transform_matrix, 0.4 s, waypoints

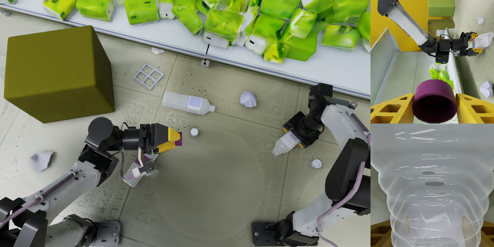R 321 -386 23, -1 1 -100, -78 -63 0, 47. L 244 27 245, 1 -100 0, -1 0 -100, 35. Camera 58 -1 893, 34 0 -94, 0 -100 0
right matrix: 0.628 -0.778 -0.014 0.321 -0.778 -0.628 0.014 -0.386 -0.020 0.002 -1.000 0.023; gripper: 0.047
left matrix: -1.000 -0.011 0.006 0.244 -0.006 0.003 -1.000 0.027 0.011 -1.000 -0.003 0.245; gripper: 0.035

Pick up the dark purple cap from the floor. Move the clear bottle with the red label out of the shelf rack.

right matrix: 0.748 -0.663 0.020 0.311 -0.663 -0.749 0.003 -0.366 0.013 -0.016 -1.000 0.073; gripper: 0.018
left matrix: -1.000 -0.008 0.002 0.244 -0.002 0.006 -1.000 0.027 0.008 -1.000 -0.006 0.246; gripper: 0.022
